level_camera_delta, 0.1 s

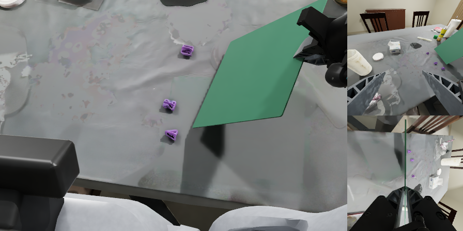R 97 603 323, -54 80 25, -73 -60 33, 2. L -540 561 308, 41 59 69, 87 -1 -50, 82. Camera 858, -16 92 36, 99 17 0

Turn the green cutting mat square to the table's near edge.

R502510496502493508498 L500500500500500500501
